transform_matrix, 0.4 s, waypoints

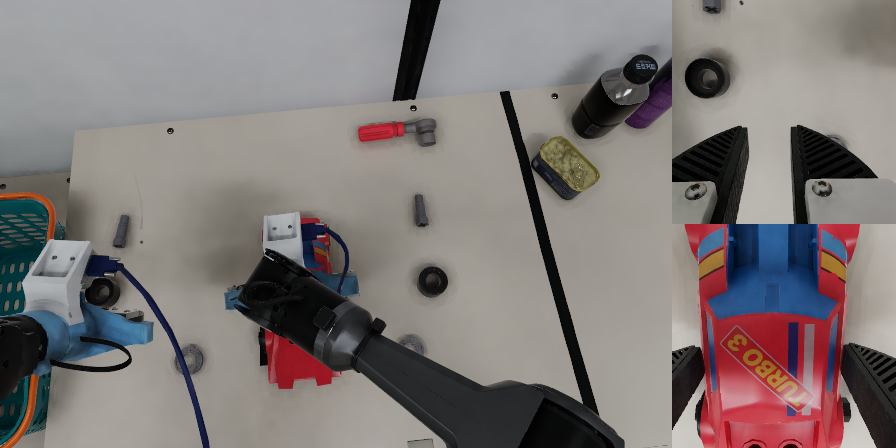R 305 2 52, 18 -1 -98, 1 -100 2, 95. L 289 235 115, 28 -4 -96, -17 -99 -1, 27. Camera 169 -44 723, 33 -3 -94, -11 -99 -1
right matrix: 0.984 0.005 0.181 0.305 0.008 -1.000 -0.014 0.002 0.181 0.015 -0.983 0.052; gripper: 0.095
left matrix: 0.945 -0.170 0.279 0.289 -0.166 -0.985 -0.036 0.235 0.281 -0.013 -0.960 0.115; gripper: 0.027

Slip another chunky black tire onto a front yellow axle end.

right matrix: 0.949 0.127 0.288 0.323 0.118 -0.992 0.050 -0.006 0.292 -0.014 -0.956 0.112; gripper: 0.054
left matrix: 0.945 -0.170 0.279 0.289 -0.167 -0.985 -0.036 0.235 0.281 -0.012 -0.960 0.115
